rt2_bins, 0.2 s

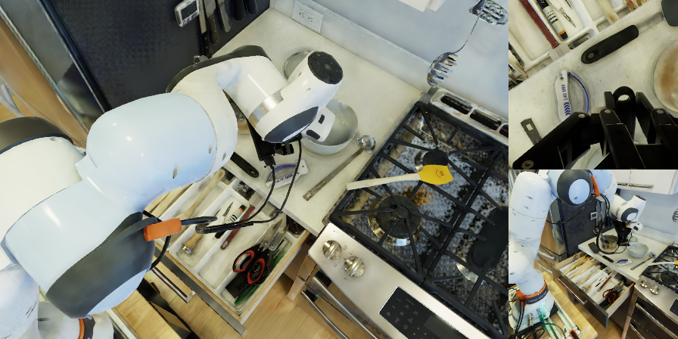R 626 -18 181, -2 28 -96, 48 85 24, 24. Camera 232 -321 979, 34 31 -89, 68 -74 0

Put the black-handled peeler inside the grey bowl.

0 148 131 129 132 131 121 255
